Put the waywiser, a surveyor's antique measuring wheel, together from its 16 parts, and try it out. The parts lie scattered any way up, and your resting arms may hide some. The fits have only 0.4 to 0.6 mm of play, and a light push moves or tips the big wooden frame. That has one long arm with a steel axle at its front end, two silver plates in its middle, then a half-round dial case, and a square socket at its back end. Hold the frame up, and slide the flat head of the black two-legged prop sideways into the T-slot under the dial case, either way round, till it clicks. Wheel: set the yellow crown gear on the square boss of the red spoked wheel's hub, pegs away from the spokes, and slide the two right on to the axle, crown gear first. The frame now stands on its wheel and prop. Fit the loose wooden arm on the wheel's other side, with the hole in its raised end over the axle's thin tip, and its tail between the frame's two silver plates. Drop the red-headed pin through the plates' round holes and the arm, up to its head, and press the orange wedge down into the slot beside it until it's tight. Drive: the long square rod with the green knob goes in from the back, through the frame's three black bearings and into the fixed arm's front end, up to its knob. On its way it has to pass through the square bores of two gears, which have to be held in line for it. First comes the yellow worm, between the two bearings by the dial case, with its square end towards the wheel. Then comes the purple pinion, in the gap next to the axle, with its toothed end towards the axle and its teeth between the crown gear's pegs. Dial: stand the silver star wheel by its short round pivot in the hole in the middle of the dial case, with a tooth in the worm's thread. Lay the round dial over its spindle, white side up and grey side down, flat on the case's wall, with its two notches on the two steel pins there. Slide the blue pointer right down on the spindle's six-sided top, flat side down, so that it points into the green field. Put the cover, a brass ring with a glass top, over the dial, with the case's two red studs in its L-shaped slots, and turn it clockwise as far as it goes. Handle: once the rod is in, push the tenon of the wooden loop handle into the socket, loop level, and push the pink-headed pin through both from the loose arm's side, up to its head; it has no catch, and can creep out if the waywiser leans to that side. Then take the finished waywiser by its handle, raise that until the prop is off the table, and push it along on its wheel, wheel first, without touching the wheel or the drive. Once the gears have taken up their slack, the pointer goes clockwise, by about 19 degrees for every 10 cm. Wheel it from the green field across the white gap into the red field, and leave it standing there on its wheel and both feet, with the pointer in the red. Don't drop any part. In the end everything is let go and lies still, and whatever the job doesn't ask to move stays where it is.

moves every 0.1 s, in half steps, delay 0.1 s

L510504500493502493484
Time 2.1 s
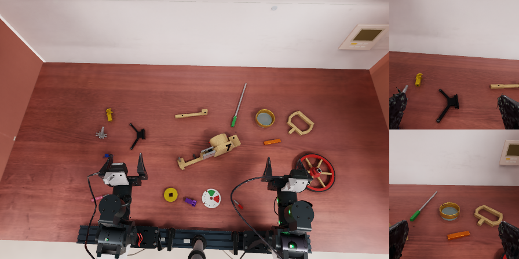C568 R568688299510508599599498490093 L440688303497507600600499503093

L518508499486506486484
L531516497475508478492
L537506496472510471500
L544494493473508467500
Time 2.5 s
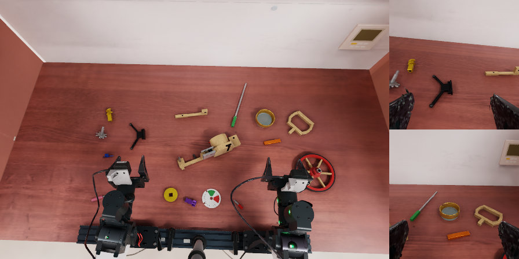C568 R568688299510508599599498490093 L444695303502521598600494500078

L544494493473506465500
L544496489471504467500
L542498489469500468500
L545496487466498470500
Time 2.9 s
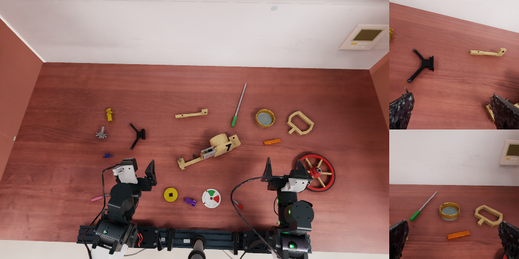C568 R568688299510508599599498490093 L453700300512542590598479496078

L543498487464494472500
L541498483463492476500
L541498483463490478500
L542498481464486482500
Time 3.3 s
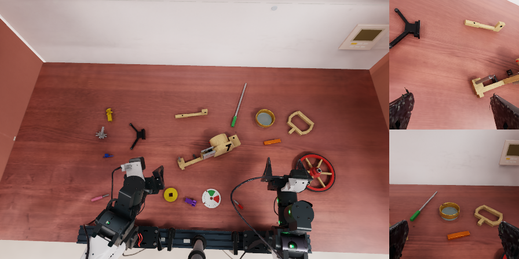C568 R568688299510508599599498490093 L460706294519562576595469502078

L542500479462484486500
L541500474463480490500
L541498474463476492500
L539498472466474498500
